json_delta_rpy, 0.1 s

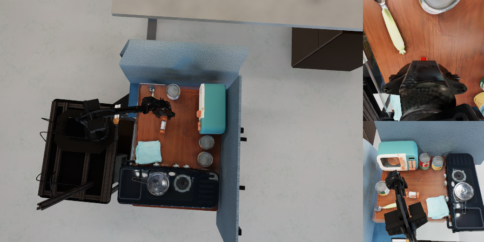R 297 99 71, 0 -15 -99, 100 -3 1, 36. Camera 388 -19 1152, -1 10 -100, 99 11 0

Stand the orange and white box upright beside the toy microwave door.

{"arm": {"position": {"x": -0.1, "y": 0.5, "z": -0.3}, "grip": 0.72}}
